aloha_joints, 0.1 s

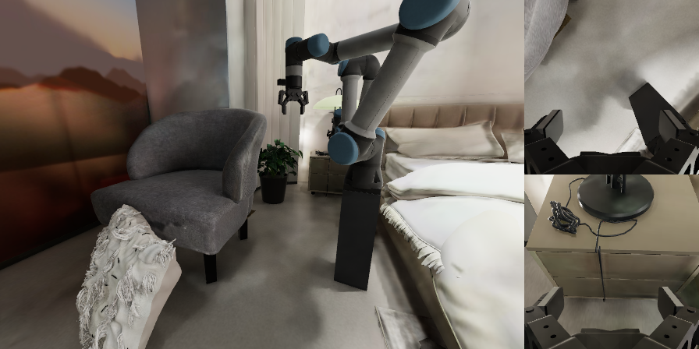R joints -248 -82 151 -205 -97 8, 262 -624 521, 15 -71 -69, -98 -20 0, 85. L joints -204 -117 116 -88 -91 17, 322 249 699, -3 -1 -100, -65 -76 2, 85. Camera -26 1219 664, 45 -86 -24, -88 -47 0
[-3.556, -2.034, 2.030, -1.539, -1.590, 0.291, 1.00, -4.325, -1.430, 2.638, -3.583, -1.701, 0.132, 1.00]

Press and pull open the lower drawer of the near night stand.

[-3.556, -2.034, 2.030, -1.539, -1.590, 0.291, 1.00, -4.356, -1.405, 2.668, -3.660, -1.703, 0.122, 1.00]
